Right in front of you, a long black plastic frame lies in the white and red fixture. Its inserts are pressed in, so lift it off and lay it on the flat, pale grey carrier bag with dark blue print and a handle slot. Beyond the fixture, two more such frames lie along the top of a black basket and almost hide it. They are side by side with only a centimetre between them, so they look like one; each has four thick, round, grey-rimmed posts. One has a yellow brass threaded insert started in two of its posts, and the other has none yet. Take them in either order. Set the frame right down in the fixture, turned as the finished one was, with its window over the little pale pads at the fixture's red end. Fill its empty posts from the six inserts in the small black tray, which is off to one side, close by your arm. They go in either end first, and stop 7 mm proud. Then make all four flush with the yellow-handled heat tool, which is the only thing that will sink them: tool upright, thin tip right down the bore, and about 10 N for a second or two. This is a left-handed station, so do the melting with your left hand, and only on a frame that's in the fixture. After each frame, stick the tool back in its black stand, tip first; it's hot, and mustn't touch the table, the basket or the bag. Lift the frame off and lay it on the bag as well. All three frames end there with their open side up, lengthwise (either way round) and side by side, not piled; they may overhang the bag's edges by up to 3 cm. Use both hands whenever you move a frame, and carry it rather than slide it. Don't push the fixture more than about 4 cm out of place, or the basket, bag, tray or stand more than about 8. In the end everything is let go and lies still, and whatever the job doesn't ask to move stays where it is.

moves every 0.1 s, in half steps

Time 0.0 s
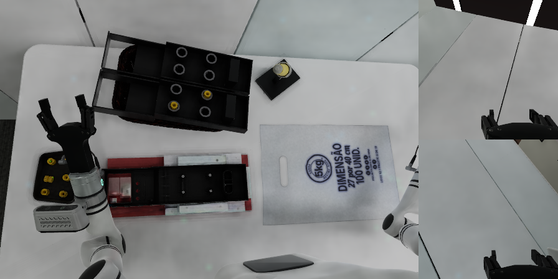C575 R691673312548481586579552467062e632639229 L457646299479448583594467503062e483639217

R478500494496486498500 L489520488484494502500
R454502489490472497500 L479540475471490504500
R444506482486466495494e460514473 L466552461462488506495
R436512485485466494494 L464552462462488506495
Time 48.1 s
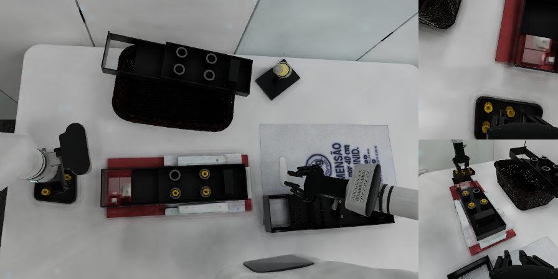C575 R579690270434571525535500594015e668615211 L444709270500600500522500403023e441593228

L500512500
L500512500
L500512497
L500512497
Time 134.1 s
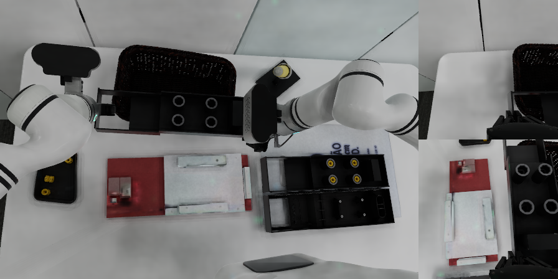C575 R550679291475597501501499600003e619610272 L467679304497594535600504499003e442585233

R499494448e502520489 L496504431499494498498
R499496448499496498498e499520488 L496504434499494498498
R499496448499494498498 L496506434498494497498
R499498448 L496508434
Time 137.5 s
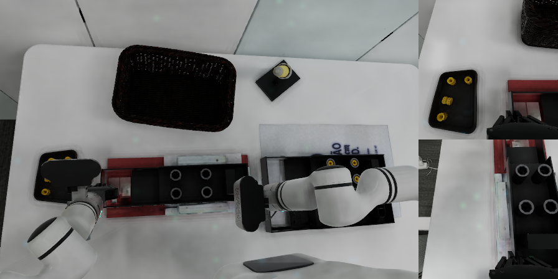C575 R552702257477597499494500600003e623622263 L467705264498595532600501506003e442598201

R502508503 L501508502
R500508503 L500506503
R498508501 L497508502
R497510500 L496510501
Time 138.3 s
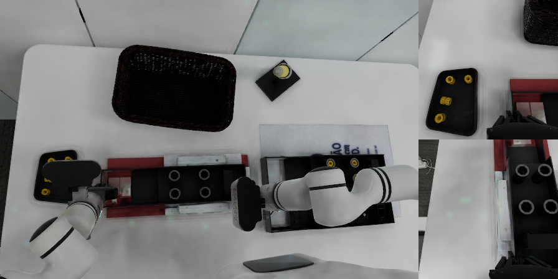C575 R551705257477597499494500600003e622621264 L467708264498594533600501506003e442600201

R501506502 L500506500
R500500500 L500500500
R500500500 L500500500
hold
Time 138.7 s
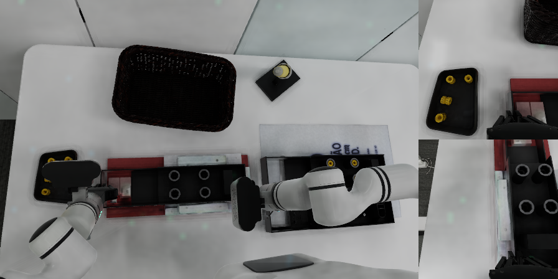C575 R551706257477597499494500600003e622620265 L467708264498595532600501506003e442600201

hold
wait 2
R500500500500500500514 L501498502500500500522
R500500500500500500514 L501498502500500500522
R500500500500500500511 L501500502500500500517
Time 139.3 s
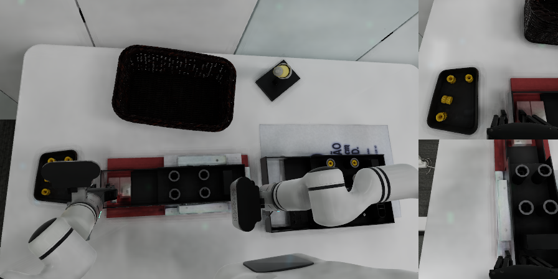C575 R551706257477597499494500600014e622620265 L466708264497595532600501506022e442600201

L501500502
hold
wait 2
R500462500 L500468500
R500422500 L500436500
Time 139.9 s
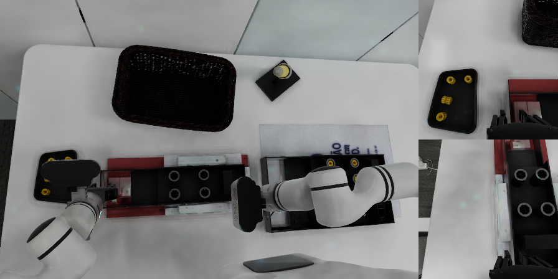C575 R550700256476597498494500600015e623619265 L468703264498595533600500506023e441597201

R518440511502506509500 L470442513500498503500
R540476520505512516500 L440464520497494502500
R551494522503518518500 L436472528498492501500
R550494520501518519500 L438480531498492501500
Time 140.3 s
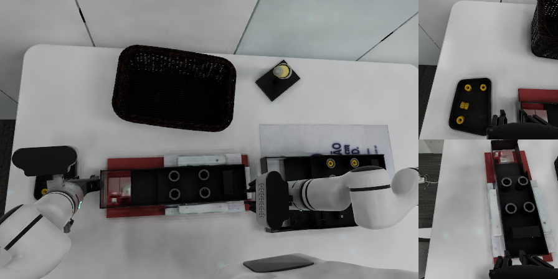C575 R555693259464593503502498600015e636618262 L458696268496595531599500510023e438586205

R552496524503520520500 L437488532497492500500e493454540
R547498520502518516500e592502432 L446492528497492500500e496464535
R547500517502518516500e586498421 L447504532500492500500
R546496518504518522500 L447524529499492498500
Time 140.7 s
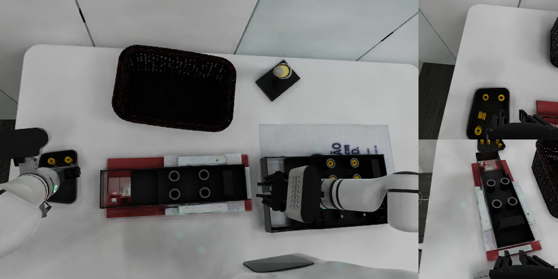C575 R563692263452587509513497599015e654617249 L446696274495596529599501515023e438582212

R549500516503518518500 L453526524497492500500
R546500516501518514500 L465528526499494498500
R538496514502514516500 L467532522499494498500
R538500514501512514500 L467532517499494498500
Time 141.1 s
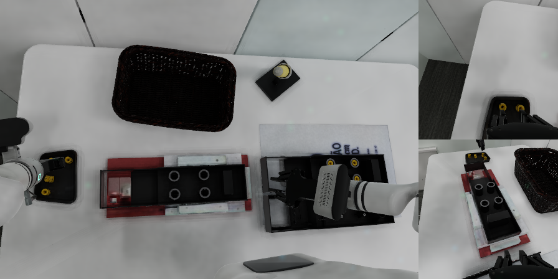C575 R570691266442580517523497597015e666612236 L437702278493596527598501520023e438586217

R533502511500512510500 L477526517499496498500
R522502503499508506500e515490469 L487516510
R520500503500506507500 L500506503
R522500506500508510500
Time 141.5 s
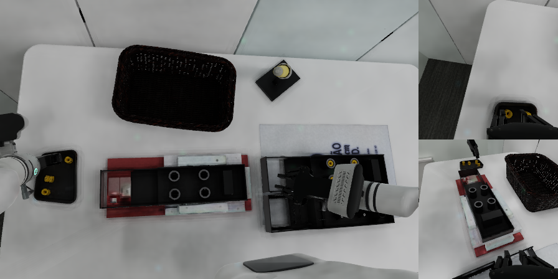C575 R574690268438576520529498596015e670609230 L434705280494596527598500521023e439589219

R525502507500510507500
R521500505499508506500
R515500504499506506500
R515502504501504504500
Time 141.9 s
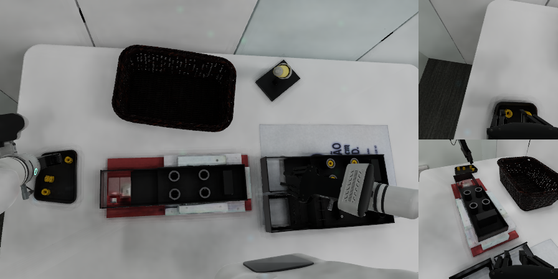C575 R577690270435573524533499594015e673605228 L434705280494596527598500521023e439589219

R514502502501504504500
R516502501500504503500
R514500502500504503500
R508500501
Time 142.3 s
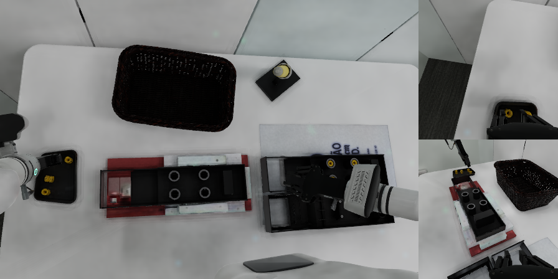C575 R579690270434571525535500593015e674603228 L434705280494596527598500521023e439589219

R506502501
hold
R504502499
hold
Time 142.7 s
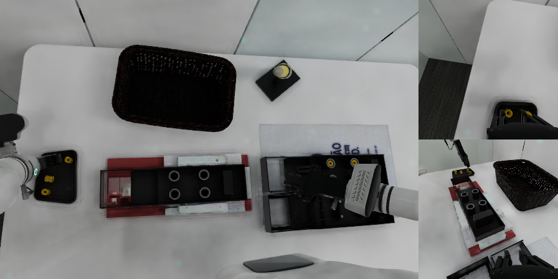C575 R579690270434571526536500593015e674602228 L434705280494596527598501521023e439589219

hold
hold
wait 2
L500512500
L500522500
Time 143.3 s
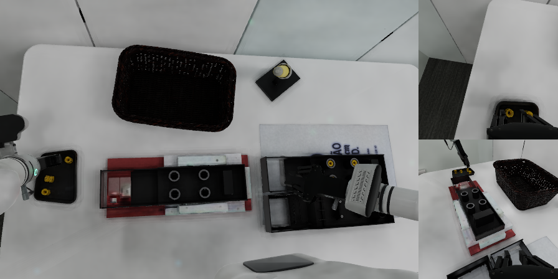C575 R579690270434571525536500593015e674602228 L434706279493596526598501522023e439589219

L503524500
L502514503
L502512503
L501512504
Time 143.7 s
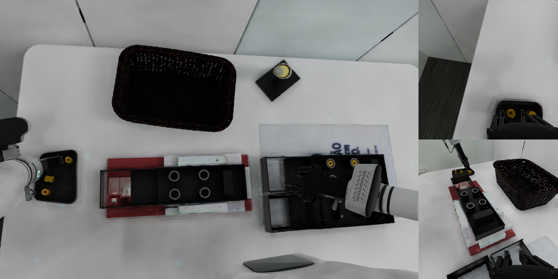C575 R579690270434571525536500593015e674602228 L434710279493596526598501522023e440592219

L502512503
L501510504
L502508503
L502506503
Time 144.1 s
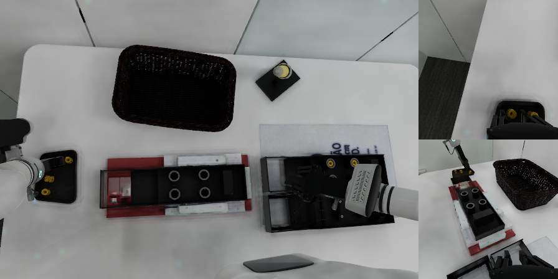C575 R579690270434571525536500593015e674602228 L434712279494596526598501522023e440594220

L500508503
L500504503502500499485
L502502503502500499485
L501500502500500500490
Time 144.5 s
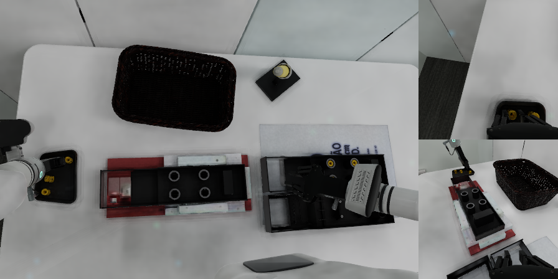C575 R579690270434571525536500593015e674602228 L434712279494596527598500521015e440595220

L501500502500500500494
L501500502500500500494
L501500502500500500494
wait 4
L504472499500504500490
L510442500500506500490
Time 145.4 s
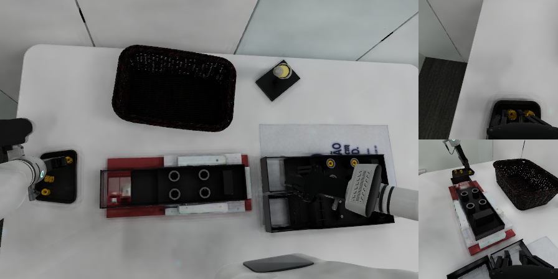C575 R579690270434571525536500593015e674602228 L436709280495596526598500519015e440592219

L523434501501518502490
L536444495501532502490
L550452493501538502490
L550450493501536502490
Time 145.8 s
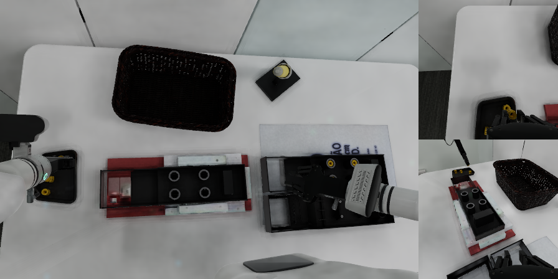C575 R579690270434571525536500593015e674602228 L446698279501596528600500497015e438583217

L555456494500538500490
L555462494500536500490
L536478498500522500490
L540484500501522502490
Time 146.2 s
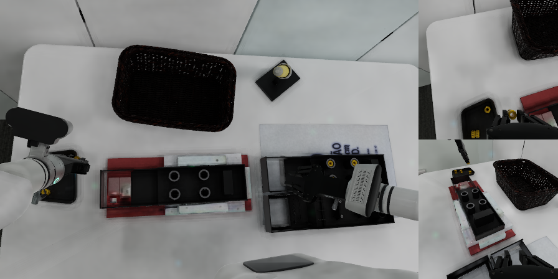C575 R579690270434571525536500593015e674602228 L456692278507596527597500475015e438577217

L558484497501530502490
L550486498500524500490
L545494497500522500490
L558498494500528500490e500516507
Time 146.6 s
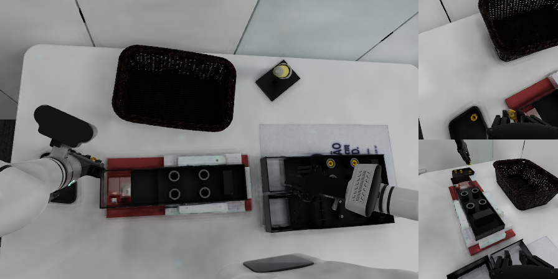C575 R579690270434571525536500593015e674602228 L466690277511596525591500458015e438577219

L559498496500526500490
L559500496500524500490
L566500496500528500490
L562500496502526499490
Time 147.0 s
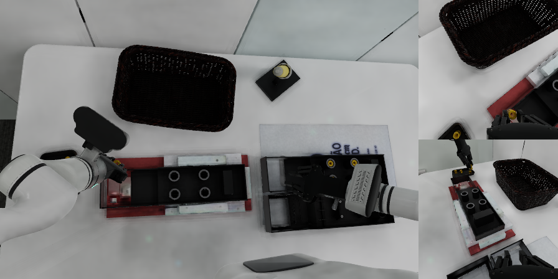C575 R579690270434571525536500593015e674602228 L479690276516596523582500442015e439581222

L560500498502526499490
L567502493500530500490
L564500495500526500490
L565500497500526500490
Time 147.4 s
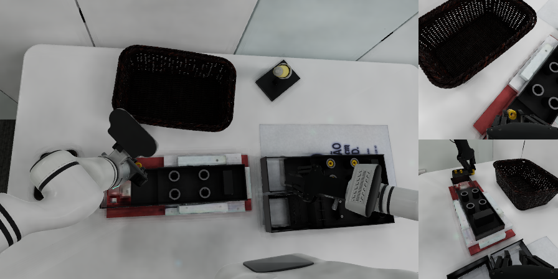C575 R579690270434571525536500593015e674602228 L491691275519596519570500428015e440585228

L571502495500530500490
L565500497502526499490
L562500496502526499490
L568500494500530500490
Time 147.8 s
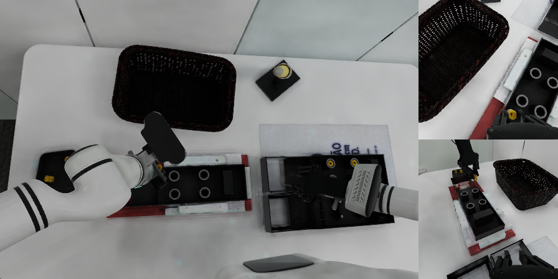C575 R579690270434571525536500593015e674602228 L503691274522596515555501416015e443589235

L565498494499526498490
L566500496499526498490
L567502493500528500490
L564500495502526499490
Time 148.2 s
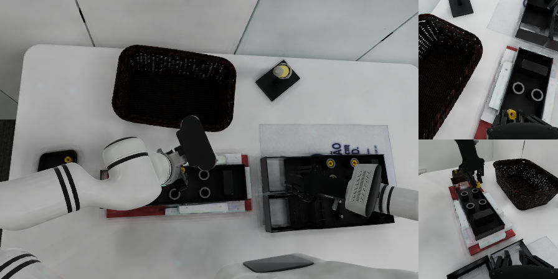C575 R579690270434571525536500593015e674602228 L516691272525596511538500408015e449593244

L549506496502516499490
L539510499500508500490
L533512498
L528508497
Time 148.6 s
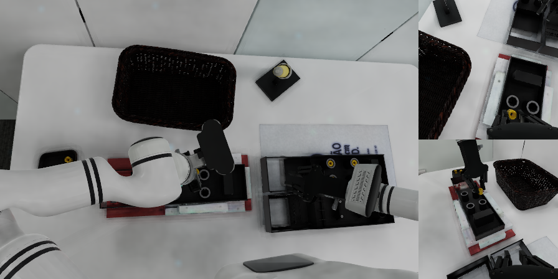C575 R579690270434571525536500593015e674602228 L524693272526596510533500406015e453597249

L520508497500504500490
L516506498
L513504500
L512504499
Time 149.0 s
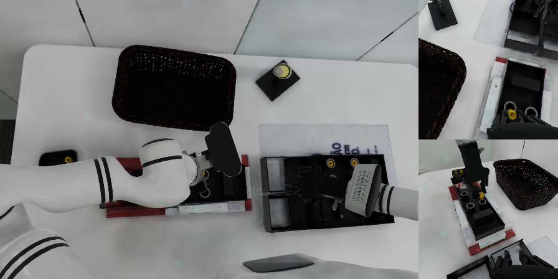C575 R579690270434571525536500593015e674602228 L527694271526596509532500405015e456600251

L510504500
L509504498
L510504500500502500490
L506504501
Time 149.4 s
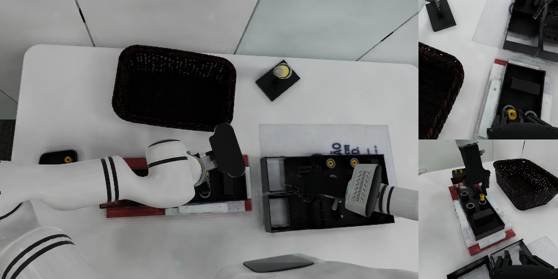C575 R579690270434571525536500593015e674602228 L529695271526596509531500405015e457601252

hold
hold
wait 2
L502504499
L502506499
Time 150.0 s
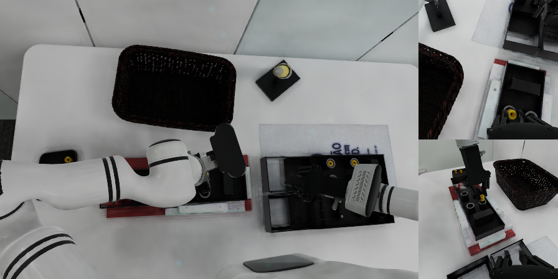C575 R579690270434571525536500593015e674602228 L529695271526596509531500405015e457601252

L502508499
L500508500
L502510499
L500510500
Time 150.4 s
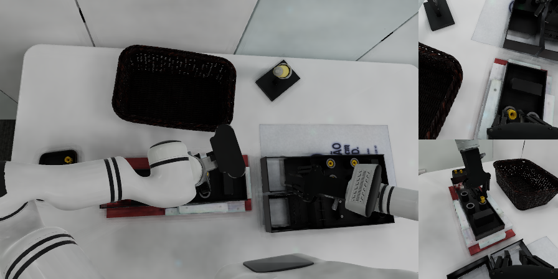C575 R579690270434571525536500593015e674602228 L529697271526596509531500405015e458602252

L500508500
L500508500
L502510499
L499508498
